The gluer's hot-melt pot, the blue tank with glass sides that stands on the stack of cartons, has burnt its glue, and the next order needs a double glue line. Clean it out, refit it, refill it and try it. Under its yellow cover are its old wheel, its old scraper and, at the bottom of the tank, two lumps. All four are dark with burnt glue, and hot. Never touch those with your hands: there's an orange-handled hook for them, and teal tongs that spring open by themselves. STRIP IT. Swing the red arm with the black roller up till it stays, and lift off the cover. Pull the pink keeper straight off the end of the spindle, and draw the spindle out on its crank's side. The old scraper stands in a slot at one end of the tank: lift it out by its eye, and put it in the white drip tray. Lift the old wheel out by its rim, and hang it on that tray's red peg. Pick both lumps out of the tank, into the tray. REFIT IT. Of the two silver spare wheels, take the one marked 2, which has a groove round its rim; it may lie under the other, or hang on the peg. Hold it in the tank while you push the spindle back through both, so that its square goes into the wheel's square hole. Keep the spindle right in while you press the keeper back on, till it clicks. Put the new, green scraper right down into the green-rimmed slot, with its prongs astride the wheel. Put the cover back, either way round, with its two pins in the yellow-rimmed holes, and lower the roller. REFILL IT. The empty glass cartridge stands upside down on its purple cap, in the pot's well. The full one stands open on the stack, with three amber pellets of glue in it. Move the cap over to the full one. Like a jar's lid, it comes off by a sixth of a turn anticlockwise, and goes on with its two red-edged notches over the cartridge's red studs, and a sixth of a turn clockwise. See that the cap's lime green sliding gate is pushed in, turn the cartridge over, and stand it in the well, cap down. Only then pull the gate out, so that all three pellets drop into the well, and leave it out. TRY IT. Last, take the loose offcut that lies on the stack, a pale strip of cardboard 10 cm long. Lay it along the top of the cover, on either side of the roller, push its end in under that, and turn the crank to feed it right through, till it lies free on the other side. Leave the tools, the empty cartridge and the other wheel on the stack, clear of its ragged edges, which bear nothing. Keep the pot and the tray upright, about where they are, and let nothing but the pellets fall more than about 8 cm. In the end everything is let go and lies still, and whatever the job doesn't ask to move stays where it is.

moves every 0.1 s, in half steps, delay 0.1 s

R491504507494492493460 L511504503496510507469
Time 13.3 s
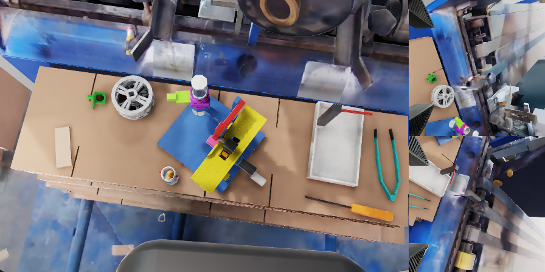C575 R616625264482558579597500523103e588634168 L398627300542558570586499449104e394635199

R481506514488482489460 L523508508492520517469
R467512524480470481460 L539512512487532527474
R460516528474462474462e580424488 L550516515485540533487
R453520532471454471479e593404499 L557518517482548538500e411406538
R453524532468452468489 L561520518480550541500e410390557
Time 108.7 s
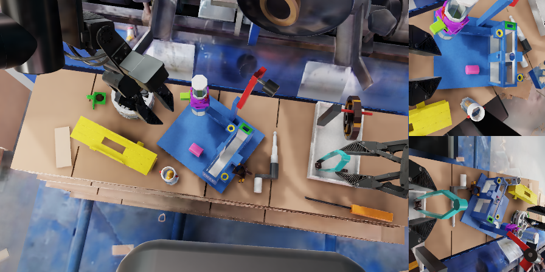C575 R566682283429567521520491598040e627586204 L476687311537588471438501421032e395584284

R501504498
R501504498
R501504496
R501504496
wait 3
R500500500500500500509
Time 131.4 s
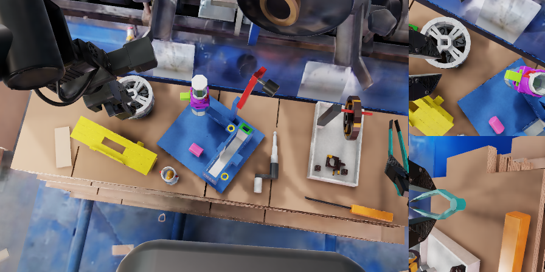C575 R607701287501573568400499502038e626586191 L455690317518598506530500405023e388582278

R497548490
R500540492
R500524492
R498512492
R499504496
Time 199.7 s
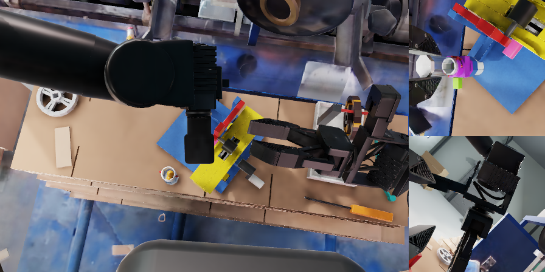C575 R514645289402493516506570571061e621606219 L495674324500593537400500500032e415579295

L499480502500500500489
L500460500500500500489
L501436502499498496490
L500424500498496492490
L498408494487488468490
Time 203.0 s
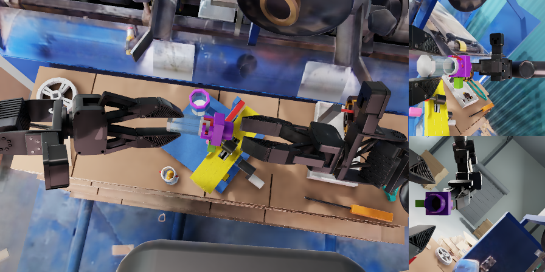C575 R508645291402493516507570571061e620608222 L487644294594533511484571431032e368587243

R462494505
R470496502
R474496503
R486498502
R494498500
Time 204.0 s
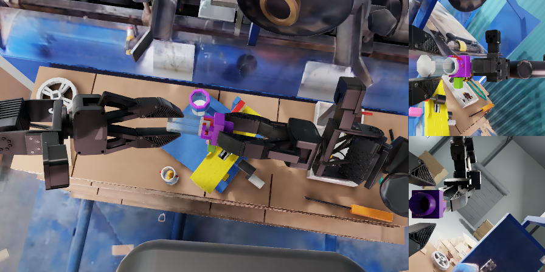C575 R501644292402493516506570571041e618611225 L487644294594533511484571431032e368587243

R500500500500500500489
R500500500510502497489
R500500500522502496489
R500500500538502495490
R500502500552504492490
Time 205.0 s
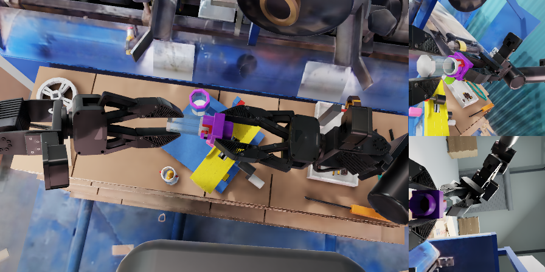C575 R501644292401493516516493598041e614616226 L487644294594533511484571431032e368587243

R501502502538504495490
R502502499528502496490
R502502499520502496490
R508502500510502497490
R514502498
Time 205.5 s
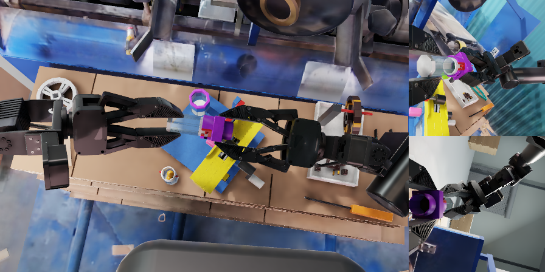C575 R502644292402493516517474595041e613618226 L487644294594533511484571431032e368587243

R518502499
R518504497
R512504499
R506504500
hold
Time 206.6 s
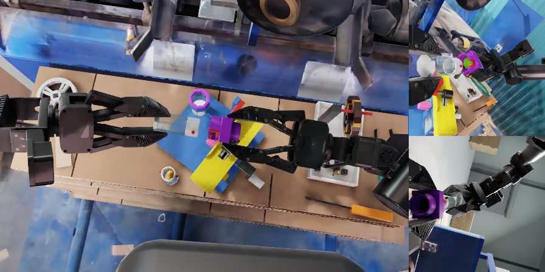C575 R504645292402493516517474595041e614618225 L479646296592538512480568430032e367586238

L438546547490478546490
L441544548491478550490
L439546549490476553490
L439546549489476555490
L444546545489478555490
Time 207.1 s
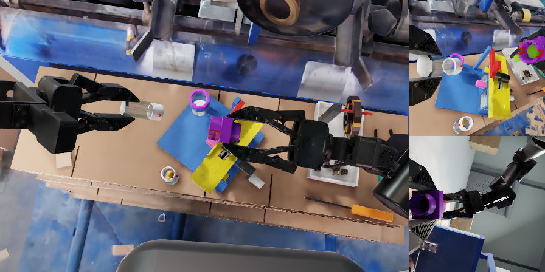C575 R504645292402493516517474595041e614618225 L458664310552582522469543415032e368585240

L449546546491480555490
L450548545489482555490
L450550545489482555490
L451552547489480555490
L450558543487480556490
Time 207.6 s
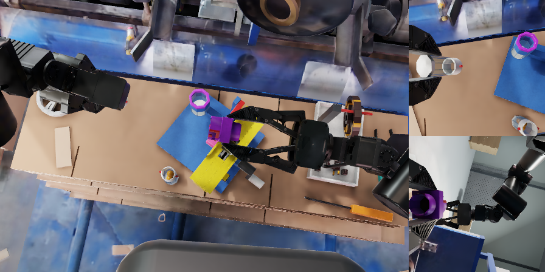C575 R504645292402493516517474595041e614618225 L440678322499599517473516405032e380587265

L450558545487480556490
L455556540489482549490
L462552536491486542490
L477550521494492524490
L494548510498498509490
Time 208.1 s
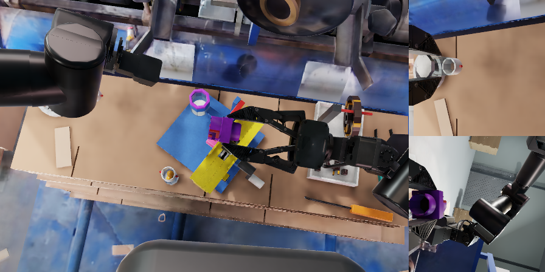C575 R504645292402493516517474595041e614618225 L431690330464593507483501401032e397590284

L498542499
L501534496
L501518498
L501506498
hold
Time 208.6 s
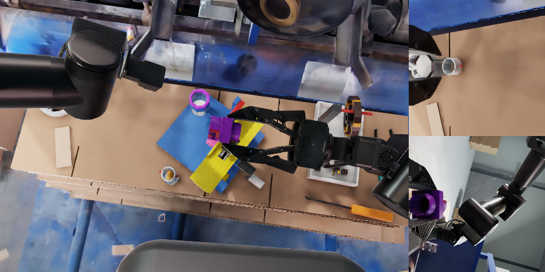C575 R504645292402493516517474595041e614618225 L430696330463593506484500401032e401594286

hold
L502500499500500500524
L502500499500500500524
L500500500500500500519
L500500500500500500507
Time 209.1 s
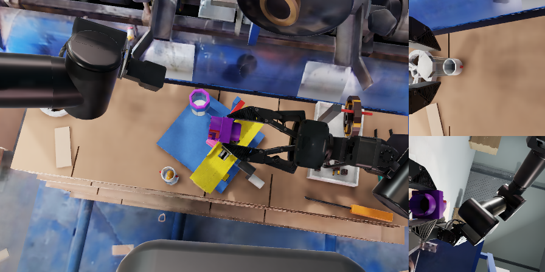C575 R504645292402493516517474595041e614618225 L430696330463593506484500401053e401594286

hold
hold
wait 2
L508480498
L516460498
L537450475495502474500
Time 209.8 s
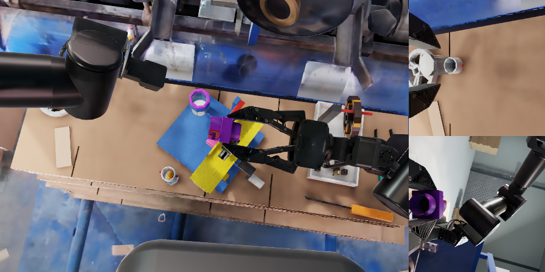C575 R504645292402493516517474595041e614618225 L434692328467594505483499401053e395593281

L554450447490504451500
L546454435489500439500
L548464426487500433500
L541478426485500433500
L541490426486500435500
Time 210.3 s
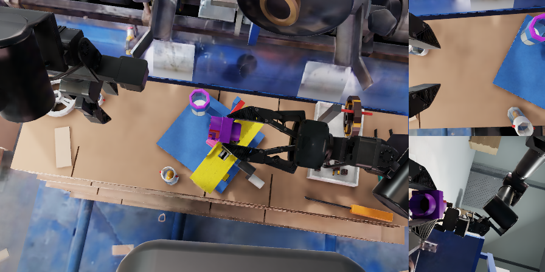C575 R504645292402493516518474595041e614618225 L451682310525597493478499403053e379591264

L537514425484498436500
L536532423484500436500
L533556418483500438500
L534572414481500439500
L533576418480502445500
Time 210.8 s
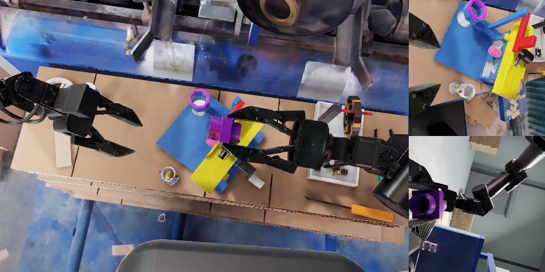C575 R504645292402493516518474595041e614618225 L463688294572567483476502403053e373595253

L532574422482504451500
L523556442486502466500
L515544456488502480500
L509522479495502491500
L502512487
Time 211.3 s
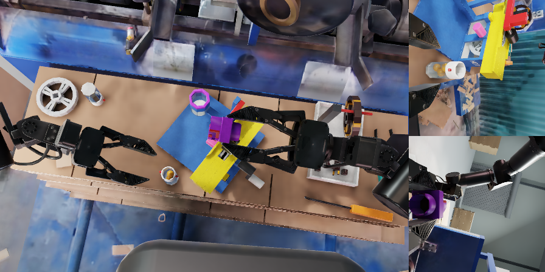C575 R504645292402493516518474595041e614618225 L469699283588542477474500403053e380610259

L499502496
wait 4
L517508493
L532516489500504500500
L545520483
L548524484498504499500
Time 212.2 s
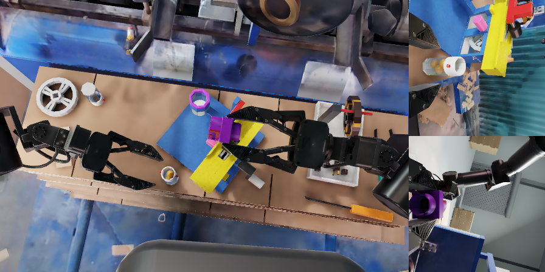C575 R504645292402493516518474595041e614618225 L475702280587542475472501404053e383613260

L537520485
L530516489
L515508496
L505502496
hold
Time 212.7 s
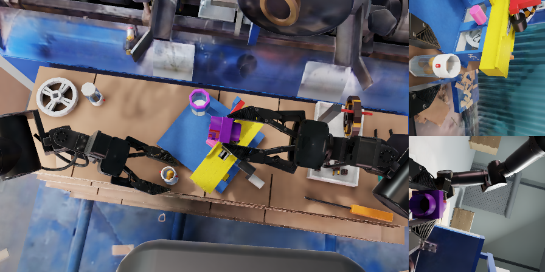C575 R504645292402493516518474595041e614618225 L480704279587541474471500404053e386616262

hold
L500502500500498500466
L502502499502498501466
L499500498501500502475
L499498502500500500489
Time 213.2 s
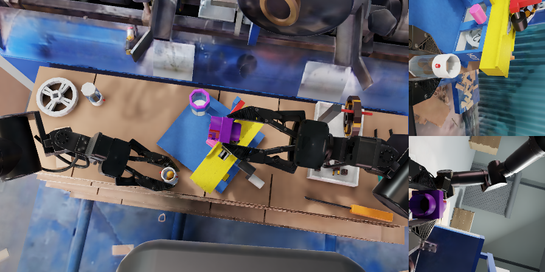C575 R504645292402493516518474595041e614618225 L480705278587542474472500404031e385615262

L499482504502500499489
L502464501500500500489
L501444504
L499430504
R498498499495500491490 L500424506
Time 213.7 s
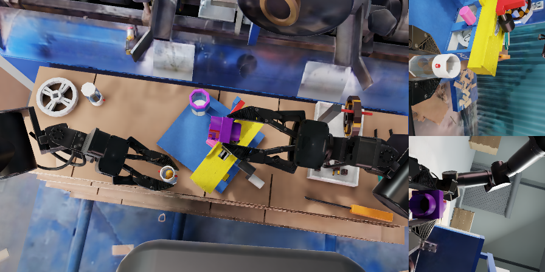C575 R504645292402493516518474595041e615615225 L481695278587542474471499404031e381608259

R498498499489500482490 L500422506504496501490
R498488501482498468490 L507422519510482514490
R496488501476498453490 L513422530518470526490
R496478499476498446490 L520422534523464531490
R493476498476496446490 L523430537524458535490
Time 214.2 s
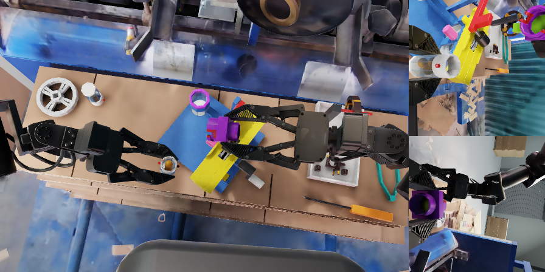C575 R504647292408536513511493599041e620602227 L483678284578562500495506400032e372594252

R491472498477496448490 L526432532524458535490
R492474502477496448490 L527432530524462535490
R487480504484496457490 L528438525521470531490
R481488507491496467490 L531442522522478527490
R476502505496498485490 L527456521518486518490
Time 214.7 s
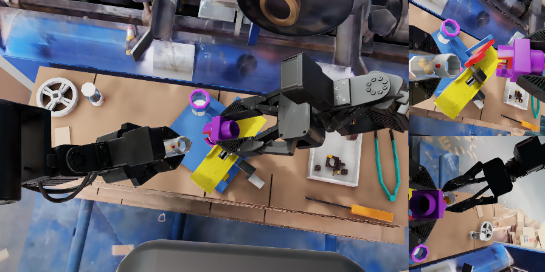C575 R502646291428569501510509599041e618592240 L486667291550580534525524406032e374590258

R475508507 L525468516513494509490
R488510501 L510484512507496504490
R496506499 L507492504
L501496504
L499498504
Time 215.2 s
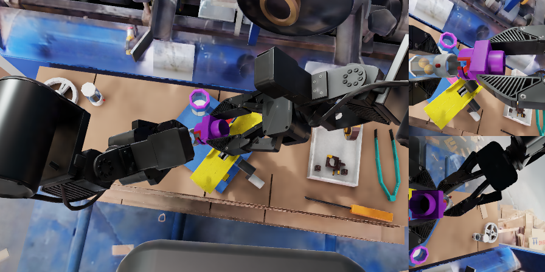C575 R500647291428569501510509599041e615592245 L488664292547580537526528408032e380591268

L499498504
L499498502
hold
hold
hold
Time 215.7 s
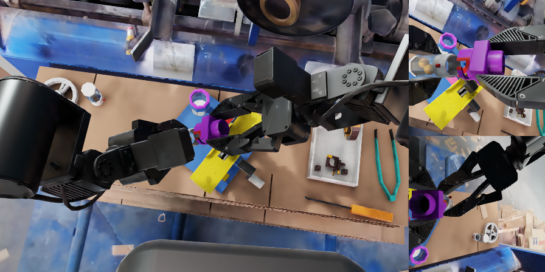C575 R500647292429570501510508599041e614592246 L488664292547579538526529408032e380591268

hold
R493504498501500496490
R484506496500500494490
R477498492
R479494491
R484494494504500491490
R488494495505504482490
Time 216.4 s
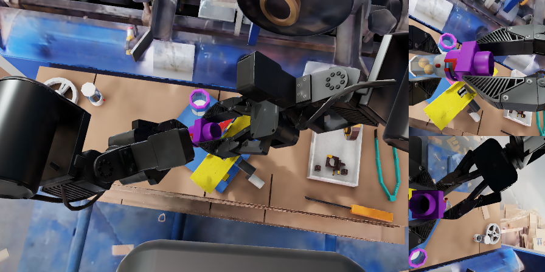C575 R496648290432574502512508599041e611591250 L488664292547580538526529408032e380591268

R491492496509504479490
R491494498509504479490
R494498500506502484490
R494500502503502489490
hold
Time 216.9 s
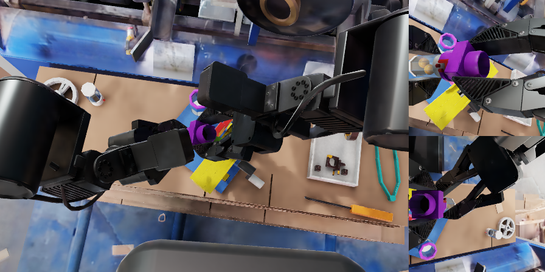C575 R494649290445583509517501599041e604588259 L488664292547579538526529408032e380591268

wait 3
R500500500
R498502501
R498504501
R496506501
R496506501
R498506499
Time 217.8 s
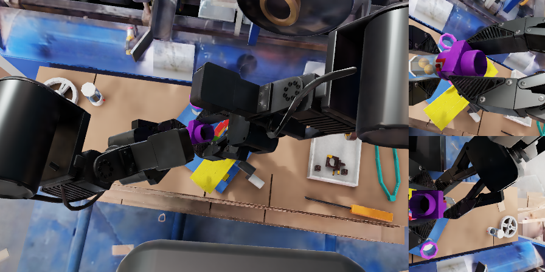C575 R494649290446584509517500599041e602588260 L488664292547579538526529408032e380591268

R498506501
R496506501
R496506499
R496506499
R496506499
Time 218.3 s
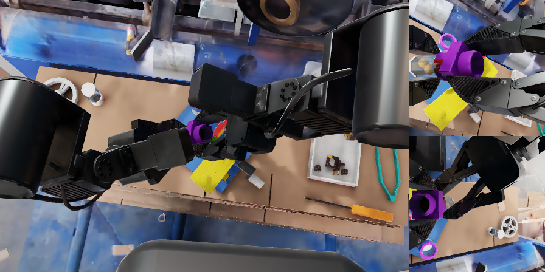C575 R493650290446584509517500599041e602588261 L488664292547579538526529408032e380591268

R496506499
R496506499
R496506499
R496506499
R496506499
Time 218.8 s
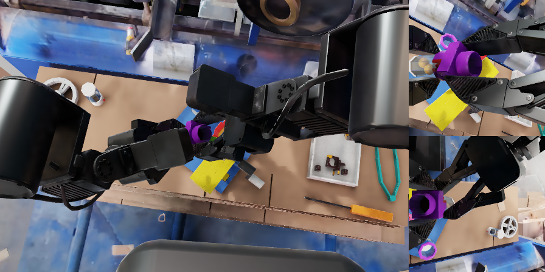C575 R493651291446584509517500599041e602589261 L488664293547580538526529408032e380591268

R496508499
R500500500 L502498499
R500500500 L504496499
L504496499
L504496499
L504496499
R500502500494510502490 L504498501
R500502500488518503490
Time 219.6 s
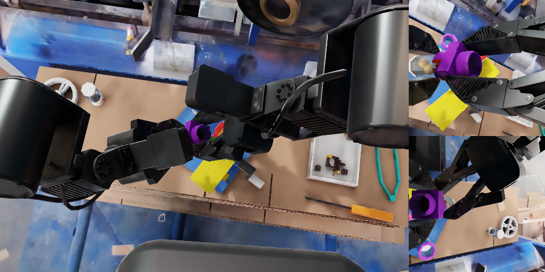C575 R493651290446584509521503598041e601590261 L488664292547580538526529408032e380591268

R500502500478534504490
R500502500468548505490
R499504502464552506490
R499504502465556508490
R500504500463556508490
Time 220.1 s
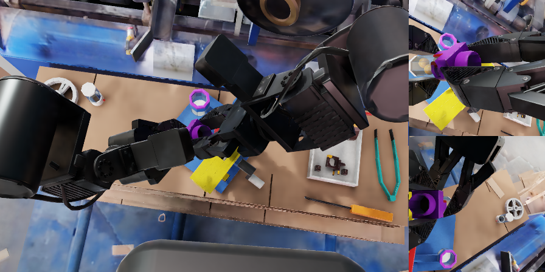C575 R493650291446584510561531573041e602592259 L488664293547579538526529408032e380591268

R500504500462556507490
R500504500468546505490
R499504498474538505490e515500485
R499504498483528505490e511498488
R501502496488518501490
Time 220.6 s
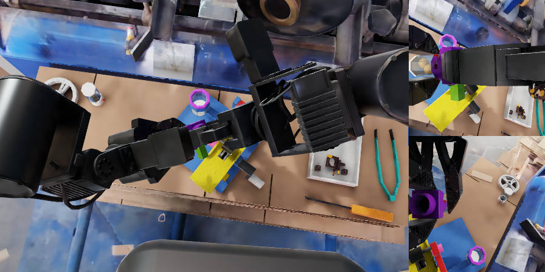C575 R493650291446583509579547538041e605594256 L488664293547579539526529408032e380591268

R501502496494508500490
hold
hold
hold
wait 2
L498500499500500500522
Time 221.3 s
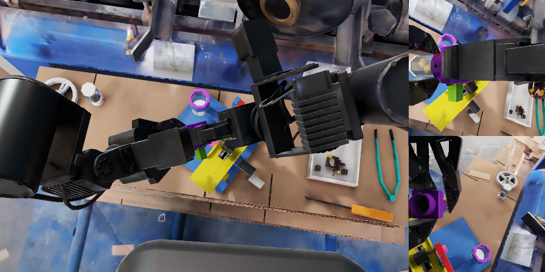C575 R493650291446584509580548536041e606594256 L489664292547579538526529408033e380591268

L498500499500500500522
L496500501501500502517
L497502503501498502507
L497500505
hold
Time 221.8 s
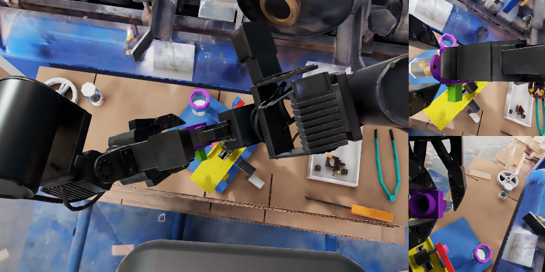C575 R493651290446584509580548536041e606594256 L488664292547579538526529408051e380591268

hold
hold
L490488494
L484474488
R503498503503500512490 L472464496505508495500
R505498505507498523490 L460462505510514491500
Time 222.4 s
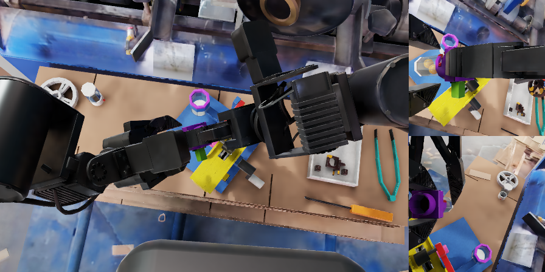C575 R492650291443581510578550537041e608595252 L486659291550578537523529407051e376588260

R518502505511498538490 L446470515511516488500
R520498505515498552490 L447480519512522484500
R528504504514498556490 L441494521513528482500e467464345
R526504503515496560490 L438502522513530482500e485470388
R528508504513498561490 L442498516515534479500
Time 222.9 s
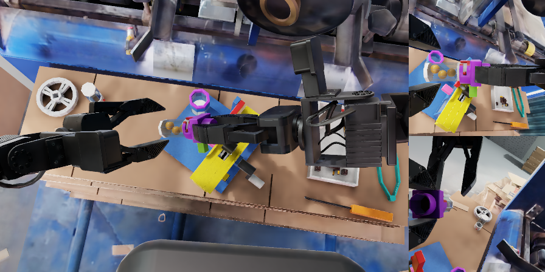C575 R496646294408537517540575553041e617603234 L476650297574560530502543410051e365581232

R528510504513498559490 L460484513518536476500
R523514502510498549490 L477474507520538476500
R519516503506500542490 L494466500520538476500
R511512503505500532490 L506472500517532481500
R509514502504500522490e486524508 L515478500514528484500
